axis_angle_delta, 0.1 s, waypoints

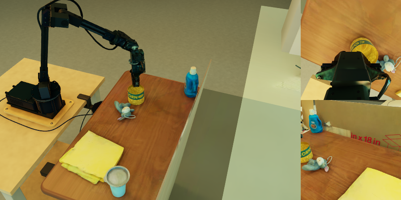R 257 190 65, 2 1 -100, 50 -87 0, 22. Camera 600 -584 730, -26 70 -67, 94 35 0

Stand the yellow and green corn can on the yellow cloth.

position: -0.1 -0.3 -2.0; rotation: -0.83 0.51 -0.22 1.2; gripper: 2.2
